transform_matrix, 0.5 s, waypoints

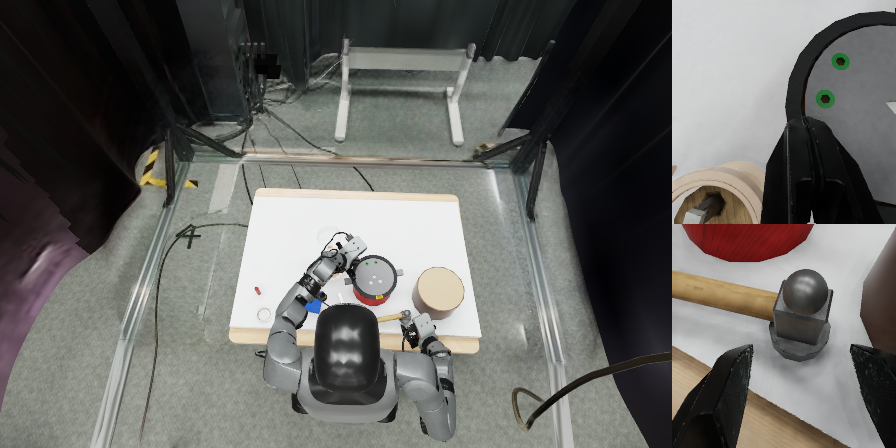R 199 -203 52, 72 37 -59, 45 -89 0, 55. L 371 -34 140, 38 -56 -74, -82 -57 1, 0. Camera -124 22 1224, 50 1 -87, 2 -100 0
right matrix: 0.523 0.454 0.722 0.199 0.265 -0.891 0.368 -0.203 0.810 -0.001 -0.586 0.052; gripper: 0.055
left matrix: 0.424 -0.823 0.379 0.371 -0.605 -0.568 -0.557 -0.034 0.674 0.007 -0.739 0.140; gripper: 0.000

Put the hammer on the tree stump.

right matrix: 0.533 0.449 0.717 0.207 0.269 -0.894 0.360 -0.198 0.802 0.001 -0.597 0.042
left matrix: 0.422 -0.822 0.381 0.371 -0.607 -0.569 -0.555 -0.033 0.674 0.003 -0.739 0.133
